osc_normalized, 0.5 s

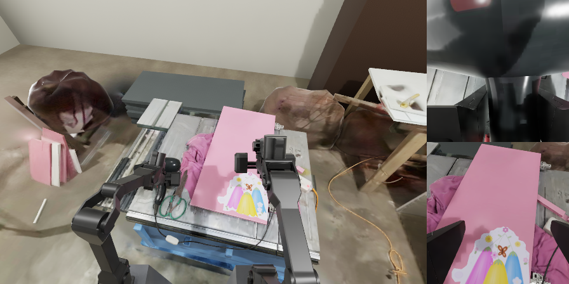R 349 -234 288, 77 -2 -64, -1 -100 2, 86. L 414 163 18, 47 0 -88, 0 -100 -1, 31. Camera -69 -69 857, 65 0 -76, 1 -100 1

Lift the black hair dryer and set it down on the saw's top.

[0.000, 0.000, 0.000, 0.000, 0.000, 0.000, -1.00, -0.011, -0.150, 0.438, 0.011, 0.003, -0.065, 1.00]
